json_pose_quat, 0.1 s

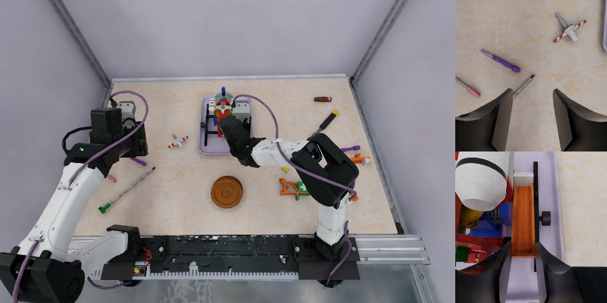R 420 -36 84, 91 0 -42, -1 -100 -1, 29. L 289 288 186, 71 2 -71, 2 -100 -1, 49. Camera -114 -18 855, 49 2 -87, 0 -100 -2
{"right": {"position": [0.420, -0.036, 0.084], "rotation": [0.002, -0.843, 0.004, -0.538], "gripper": 0.029}, "left": {"position": [0.289, 0.288, 0.186], "rotation": [0.007, -0.923, -0.006, -0.384], "gripper": 0.049}}

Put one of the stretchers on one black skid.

{"right": {"position": [0.422, -0.037, 0.084], "rotation": [0.000, -0.841, 0.010, -0.541], "gripper": 0.000}, "left": {"position": [0.288, 0.286, 0.186], "rotation": [0.003, -0.924, -0.003, -0.383]}}
